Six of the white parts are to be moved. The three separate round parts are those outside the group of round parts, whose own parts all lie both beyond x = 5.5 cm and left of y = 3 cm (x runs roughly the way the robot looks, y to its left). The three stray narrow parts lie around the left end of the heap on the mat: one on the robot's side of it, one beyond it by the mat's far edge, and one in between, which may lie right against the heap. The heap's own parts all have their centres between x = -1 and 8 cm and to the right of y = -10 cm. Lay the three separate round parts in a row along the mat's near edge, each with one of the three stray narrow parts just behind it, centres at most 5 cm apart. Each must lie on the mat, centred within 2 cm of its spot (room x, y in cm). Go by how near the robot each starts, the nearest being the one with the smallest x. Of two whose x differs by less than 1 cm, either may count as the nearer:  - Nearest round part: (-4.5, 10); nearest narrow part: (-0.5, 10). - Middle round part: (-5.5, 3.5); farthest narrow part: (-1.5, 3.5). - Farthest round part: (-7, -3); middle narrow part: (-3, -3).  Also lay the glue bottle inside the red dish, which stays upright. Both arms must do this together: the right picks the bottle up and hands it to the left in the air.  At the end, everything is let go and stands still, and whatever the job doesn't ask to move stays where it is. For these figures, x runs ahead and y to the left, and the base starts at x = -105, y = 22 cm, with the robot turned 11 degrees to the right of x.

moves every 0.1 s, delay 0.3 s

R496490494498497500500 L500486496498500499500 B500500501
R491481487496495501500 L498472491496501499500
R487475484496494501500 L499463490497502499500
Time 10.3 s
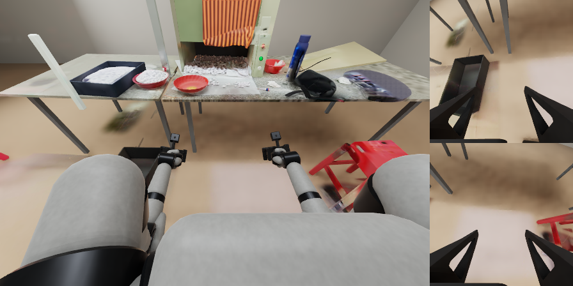C546 R579655387510565576598481504089e572603268 L440657385487567573598521498089e450603268

R486479482495493501500 L496465489496502499500
R486484479493493501500 L496469486495501498500
R488482480494493501500 L497469487495501498500
R487479482495493501500 L498467488495501498500
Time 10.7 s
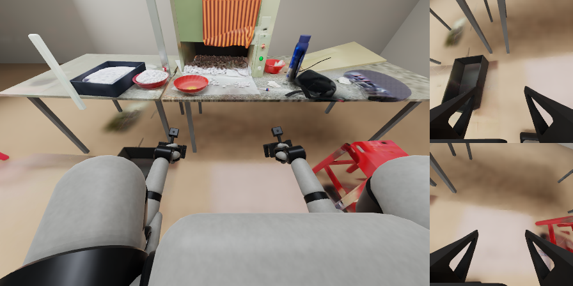C546 R577645384506567574598480510089e576602266 L442646382489570571598519496089e448602266

R487480481495493501500 L498466489495502498500
R487480481494494501500 L498462491496502499500
R487479481494494501500 L498461492497502499500
R488478483495493501500 L499462491496502498500
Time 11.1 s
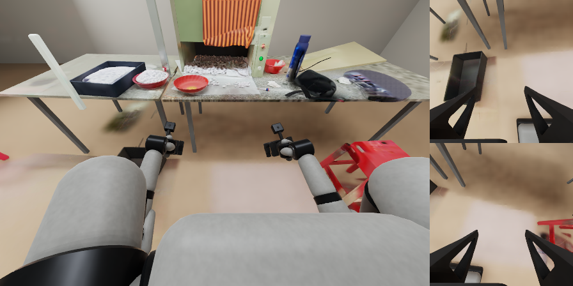C546 R573635377499572570596482520089e581601263 L442634377493576565599515493089e444601266

R489477484496493501500 L498463490496501499500
R491475485496494501500 L499461491497501499500
R491472486496494501500 L500462491496502498500
R490472486496494500500 L494461491496501501500
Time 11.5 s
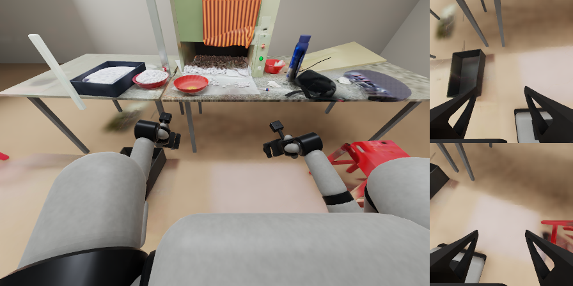C546 R567628369492577563594485530089e586598262 L441620372496580560599512491089e440597269

R490472485496494500500 L491461491498503500500
R494481490497496501500e512464497 L493472493497500501500
R492478490497495501500e513461497 L496471493498501500500
R497485493498498500500 L500478493496500501500
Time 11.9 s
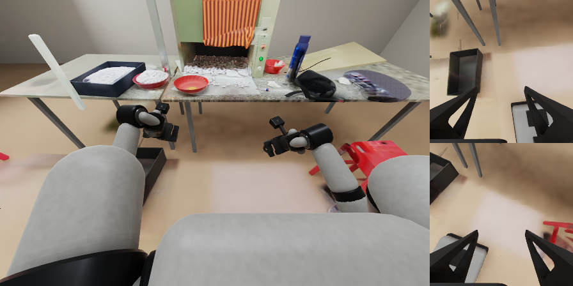C546 R564619364487581557592488538089e591594263 L444607369501582557599508487089e434590272

R494481489497496500500 L499475492497501500500
R494485492497497501500 L497480493496499501500
R493483488496496501500 L497475491497501500500
R493487491497497501500e509462497 L496480493496499501500
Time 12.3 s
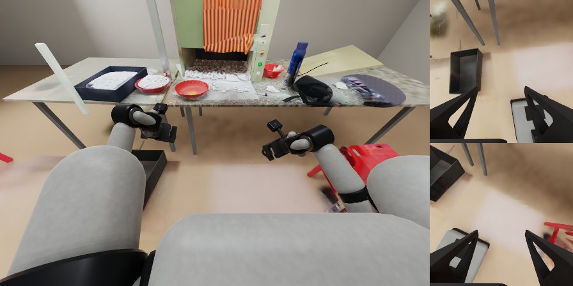C546 R562622360483582554589489544089e596592261 L443608365502583555599506486089e432589269

R492482488496496501500e512458498 L496475491497501500500
R497486492497498500500 L496479493497499501500
R495480490497497500500 L497475491497501500500
R494485492498497501500 L498479494497499501500
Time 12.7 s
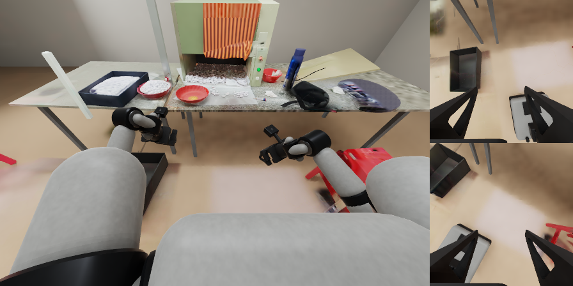C546 R557629358479584550587493549089e596592262 L442613366504585552599504485089e430591271

R494480490497496500500e509459500 L499473491495500500500
R490476485496495501500e511456502 L496467490497503499500
R494481489497496500500 L497474491496500501500
R495475495499496500500 L494473492497501501500
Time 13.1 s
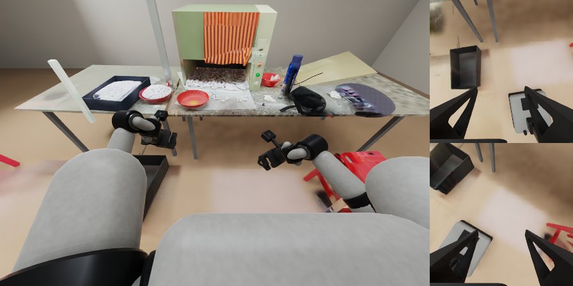C546 R560632353477586546585494553089e604588259 L447614361505586550599503485089e435589266

R496483494498497500500 L498480492496498501500
R494479491497496500500 L499474491497501499500
R495484493498498501500 L499480492496499501500
R493478492497497501500 L498474492497501500500
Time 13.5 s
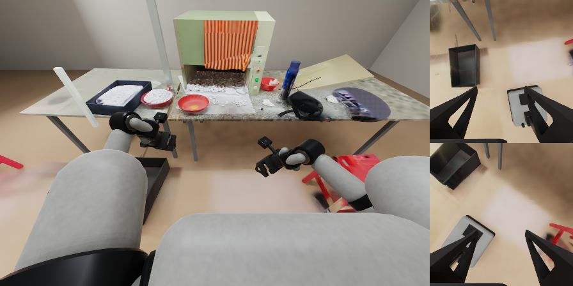C546 R555640347475588541582497557089e604588257 L445618359508588547598501481089e430591265

R495484493498497501500e504462503 L497480493496499501500
R496490496e504472503 L498487495497499502500
R503493501 L496494497498498502500
R501493502 L498498497
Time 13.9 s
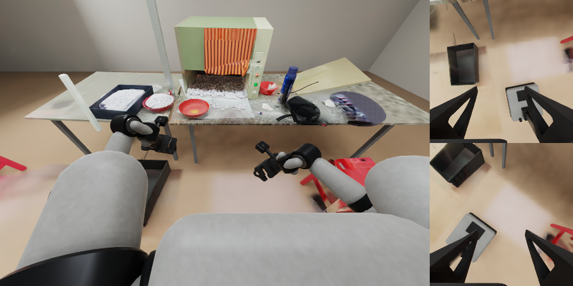C546 R553644343472589537579499561089e605586257 L446620355510589544598498482089e430591263

R499497501 L497500498
R499498500 L497500498
L497500498
L497499499
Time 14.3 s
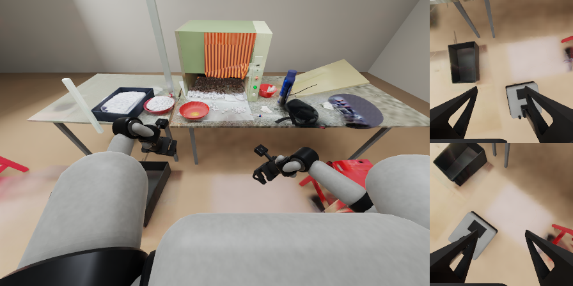C546 R549645344472589536579500562089e602582259 L441620356508590543598499483089e427589264

L498499499
L499499500
L499499500
hold
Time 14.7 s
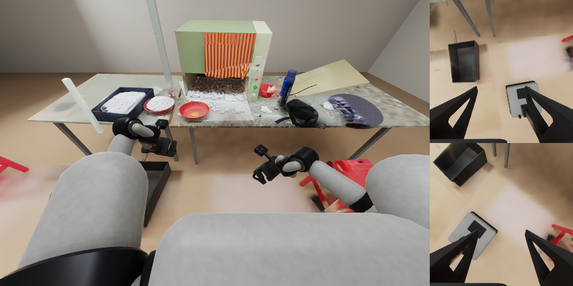C546 R549645344472589536579500562089e602582259 L441621356508590542599499483089e427589264

hold
hold
hold
hold
hold
hold
L500498500
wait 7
B505500500
B510500500
B515500500
B518500500
B519500500
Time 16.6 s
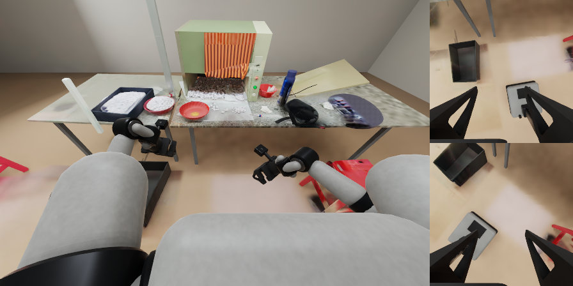C546 R549645344472589536579500562089e602582259 L440621356507590542599500483089e427589264

B519501500
B519501500
B519501500
B519501500
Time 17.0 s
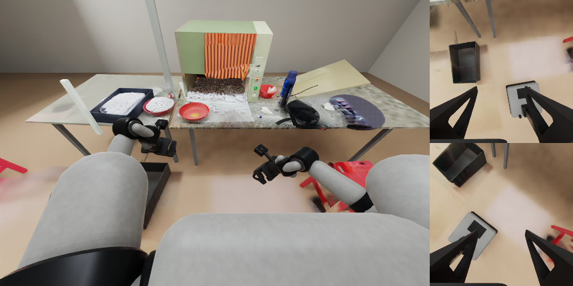C546 R553647344472589536579500561089e605585258 L444623356508590542598500483089e430592264

B519501500
B519501500
B519501500
B519502500
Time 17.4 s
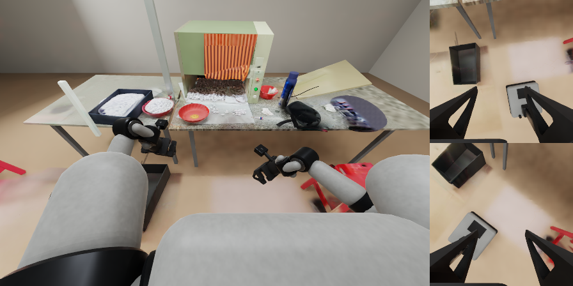C547 R554648344472589536579500562089e607586258 L445624356507590542599500483089e432593264

B519502500
B519502500
B519502500
B519501500
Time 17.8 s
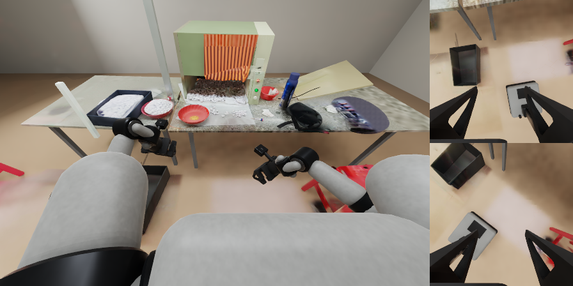C546 R557649342472589536579500561089e609586256 L448625353508590542598500483089e434593262

B519501500
B519501500
B519502500
B519502500
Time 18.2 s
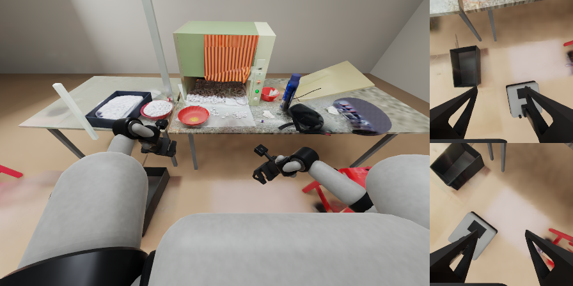C545 R555647343471589536578500562089e607585258 L446623354507590542599500483089e432592262

B519502500
B519502500
B519502500
B519502500
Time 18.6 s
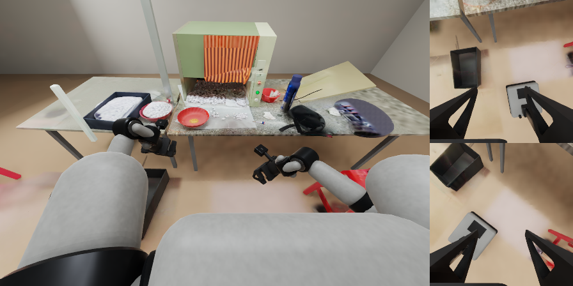C546 R554645345472589536579500562089e607582260 L445621356507590542599500483089e432589265

B519501500
B519501500
B519501500
B519501500
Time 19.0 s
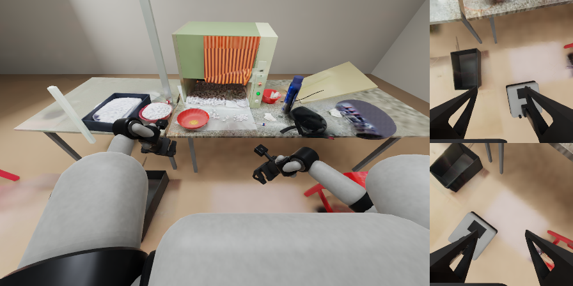C547 R553647341471589536578500563089e606584256 L443623351507590542599500484089e431591259

B519502500
B519502500
B519502500
B519502500
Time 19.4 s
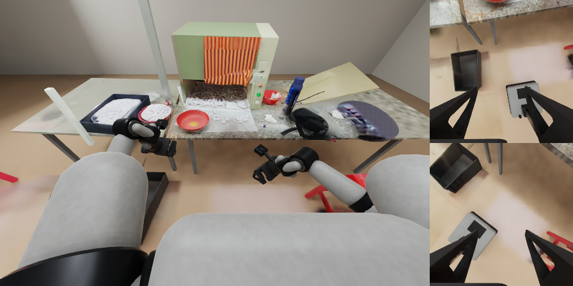C546 R558647345471589536578500562089e611584259 L450623356507590542599500483089e436591264

B520502500
B520501500
B520501500
B519501500
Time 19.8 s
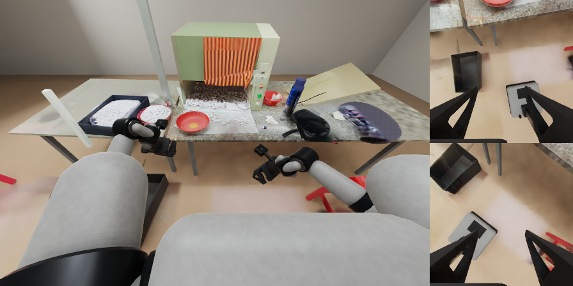C546 R553646342472589536579500562089e605583257 L444622354507590542599500483089e430590262

B519502500
B519502500
B519502500
B519502500
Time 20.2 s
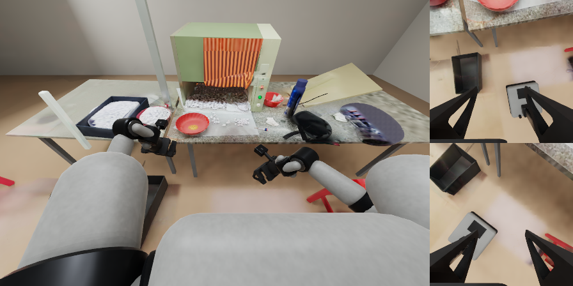C546 R555648346471589536578500562089e609585261 L446624356507590542599500484089e434592264

B519501500
B519501500
B519501500
B519502500
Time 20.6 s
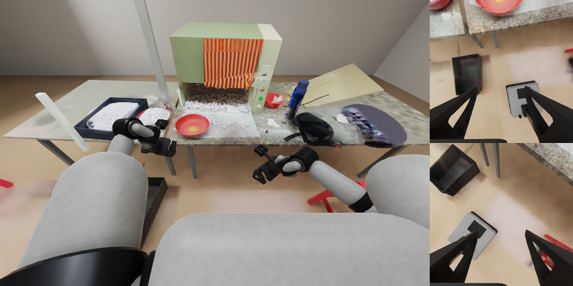C546 R553648346472589536579500561089e605585261 L444624358507590542598500483089e430592266

B519502500
B519502500
B519502500
B519502500
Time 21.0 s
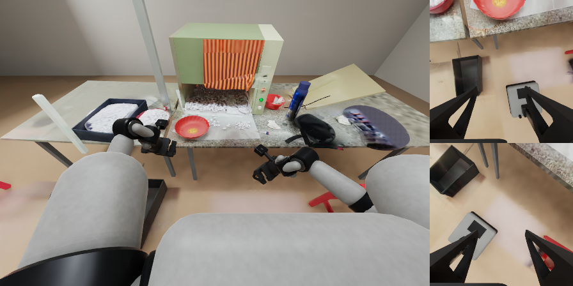C546 R555649343471589536578500562089e608586258 L446625354507590542599500484089e433593262

B519501500
B519501500
B519501500
B519502500
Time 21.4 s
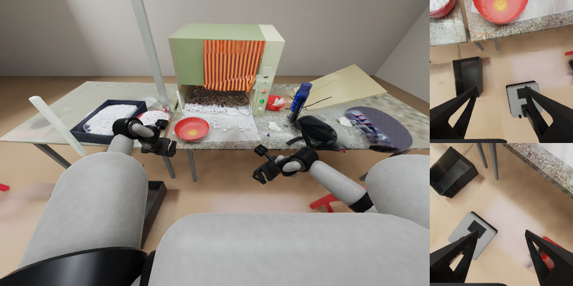C546 R554646345471589536578500562089e607583260 L446622356507590542599500483089e432590264

B519502500
B519502500
B519502500
B519501500
